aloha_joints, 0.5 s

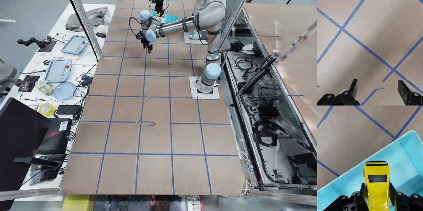R joints 56 -95 122 -118 -90 -73, 418 -490 161, 0 0 -100, 62 -78 0, 44. L joints -107 -109 -96 -65 90 -55, 527 73 160, 0 0 -100, 61 -79 0, 75. Camera 436 1123 1016, -2 -48 -88, -100 -1 3
[-1.871, -1.895, -1.673, -1.131, 1.578, -0.955, 0.85, 0.983, -1.659, 2.134, -2.066, -1.563, -1.266, 0.50]

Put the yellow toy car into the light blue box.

[-1.871, -1.895, -1.673, -1.131, 1.578, -0.955, 0.85, 0.816, -1.698, 2.178, -2.068, -1.559, -1.434, 0.05]
